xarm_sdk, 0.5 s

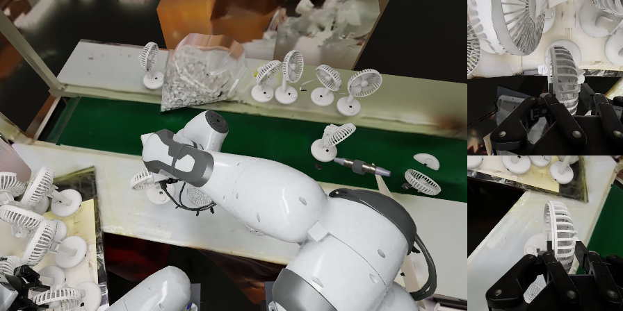R 399 241 253, 0 63 -78, 92 31 25, 39. L 42 505 235, -10 -14 -98, 95 27 -13, 43. Camera 26 -1 1052, 47 -1 -88, -3 -100 0
right.set_servo_cartesian([399.4, 241.2, 253.1, 162.3, -35.2, 119.3])
right.set_gripper_position(369)
left.set_servo_cartesian([42.4, 505.3, 235.5, -172.4, 6.4, 106.8])
left.set_gripper_position(413)

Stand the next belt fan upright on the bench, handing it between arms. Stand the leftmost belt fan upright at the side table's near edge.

right.set_servo_cartesian([399.5, 241.2, 253.1, 162.4, -35.2, 119.4])
right.set_gripper_position(3)
left.set_servo_cartesian([43.7, 505.7, 229.5, -172.6, 6.9, 104.7])
left.set_gripper_position(26)
